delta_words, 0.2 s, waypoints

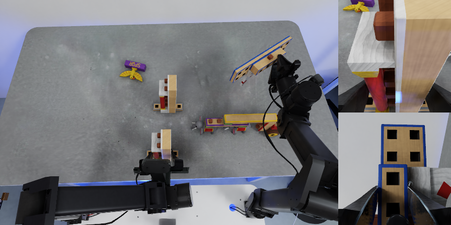R 366 595 463, -8 0 100, 0 100 0, 31. L -26 724 173, 0 50 87, 100 0 0, 61. Camera 847, 0 91 41, 100 0 0

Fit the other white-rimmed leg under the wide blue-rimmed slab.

R right 0 close 31 L left 1 down 9 near 2 tipnear 1 close 41
